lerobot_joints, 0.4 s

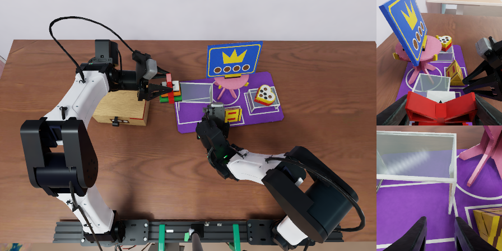R joints 42 106 38 33 32 23, 375 -45 74, 87 4 -49, 4 -100 -2, 25. L joints 0 115 86 -38 73 66, 425 93 209, 12 -96 -26, -99 -13 0, 50. Camera 67 36 793, 35 -1 -94, 0 -100 1
{"right_j1.pos": 41.7, "right_j2.pos": 106.5, "right_j3.pos": 38.3, "right_j4.pos": 32.7, "right_j5.pos": 32.4, "right_j6.pos": 22.7, "right_grip.pos": 26, "left_j1.pos": -0.5, "left_j2.pos": 114.9, "left_j3.pos": 85.9, "left_j4.pos": -37.6, "left_j5.pos": 73.5, "left_j6.pos": 65.6, "left_grip.pos": 52}

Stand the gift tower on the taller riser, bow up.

{"right_j1.pos": 40.9, "right_j2.pos": 111.2, "right_j3.pos": 41.1, "right_j4.pos": 34.3, "right_j5.pos": 36.3, "right_j6.pos": 23.8, "right_grip.pos": 25, "left_j1.pos": -0.5, "left_j2.pos": 114.9, "left_j3.pos": 86.0, "left_j4.pos": -37.8, "left_j5.pos": 73.5, "left_j6.pos": 65.6, "left_grip.pos": 9}
